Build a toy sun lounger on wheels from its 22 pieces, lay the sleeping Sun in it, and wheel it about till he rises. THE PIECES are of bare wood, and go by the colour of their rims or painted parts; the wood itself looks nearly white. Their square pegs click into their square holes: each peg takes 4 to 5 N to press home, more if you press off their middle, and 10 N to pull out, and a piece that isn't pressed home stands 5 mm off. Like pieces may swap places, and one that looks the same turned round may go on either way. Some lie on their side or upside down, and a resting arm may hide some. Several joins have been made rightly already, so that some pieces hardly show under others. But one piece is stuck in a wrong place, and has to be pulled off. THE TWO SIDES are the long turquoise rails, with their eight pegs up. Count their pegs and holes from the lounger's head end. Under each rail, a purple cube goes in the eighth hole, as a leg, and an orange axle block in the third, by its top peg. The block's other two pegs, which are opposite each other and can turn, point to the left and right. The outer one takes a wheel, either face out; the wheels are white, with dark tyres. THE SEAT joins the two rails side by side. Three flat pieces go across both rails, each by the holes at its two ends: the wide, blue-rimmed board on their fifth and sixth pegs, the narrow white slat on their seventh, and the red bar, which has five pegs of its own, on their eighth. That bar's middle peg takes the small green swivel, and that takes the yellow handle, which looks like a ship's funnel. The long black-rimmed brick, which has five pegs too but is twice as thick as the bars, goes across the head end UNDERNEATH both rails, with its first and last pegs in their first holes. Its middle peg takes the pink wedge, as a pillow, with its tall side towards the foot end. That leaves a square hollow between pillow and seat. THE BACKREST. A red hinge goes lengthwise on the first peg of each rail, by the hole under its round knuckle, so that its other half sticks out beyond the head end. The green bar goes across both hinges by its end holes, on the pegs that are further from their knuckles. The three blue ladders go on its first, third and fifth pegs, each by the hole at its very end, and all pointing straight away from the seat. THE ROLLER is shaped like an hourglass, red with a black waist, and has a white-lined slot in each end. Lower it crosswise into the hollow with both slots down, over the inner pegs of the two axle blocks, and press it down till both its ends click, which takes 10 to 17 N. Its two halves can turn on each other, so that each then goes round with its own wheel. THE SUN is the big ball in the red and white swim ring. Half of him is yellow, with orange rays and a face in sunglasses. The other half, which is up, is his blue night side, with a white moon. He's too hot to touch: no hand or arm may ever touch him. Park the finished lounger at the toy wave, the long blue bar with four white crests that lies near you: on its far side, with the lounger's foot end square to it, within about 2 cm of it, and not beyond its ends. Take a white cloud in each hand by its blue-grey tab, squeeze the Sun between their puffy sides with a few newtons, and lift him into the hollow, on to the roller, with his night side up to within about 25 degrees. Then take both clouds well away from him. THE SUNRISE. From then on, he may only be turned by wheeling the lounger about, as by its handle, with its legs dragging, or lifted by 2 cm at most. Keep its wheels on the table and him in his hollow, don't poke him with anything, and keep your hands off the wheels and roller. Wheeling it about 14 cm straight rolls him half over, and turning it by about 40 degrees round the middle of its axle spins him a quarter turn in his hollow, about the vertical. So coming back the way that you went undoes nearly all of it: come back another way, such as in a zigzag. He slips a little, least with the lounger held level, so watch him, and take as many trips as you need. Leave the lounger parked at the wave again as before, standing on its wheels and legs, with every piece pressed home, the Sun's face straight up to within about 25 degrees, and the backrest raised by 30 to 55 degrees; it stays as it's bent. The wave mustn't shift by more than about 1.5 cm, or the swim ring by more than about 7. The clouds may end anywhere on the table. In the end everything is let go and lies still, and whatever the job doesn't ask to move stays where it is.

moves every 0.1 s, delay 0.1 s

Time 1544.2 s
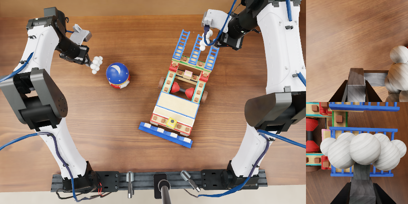C572 R553644352480596519531488594024 L431682357521597513594485468016

R466507496497503503490 L511521495497503497490
R465510496496503503490 L510521495496503497490
R460512496496503504490 L509519496497503497490
R468513496496503503490 L509517497497503497490
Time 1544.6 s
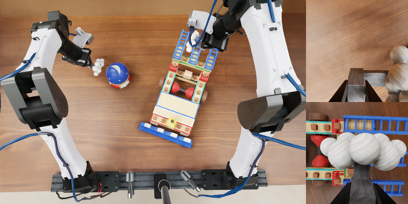C572 R541644351478596518531490595024 L432685356521597513593484468016

R468518495496503503490 L509516496497503497490
R466524493495503503490 L508514497497503497490
R462525491495503503490 L508514496497502497490
R470516490496502503490 L508513497497502497490
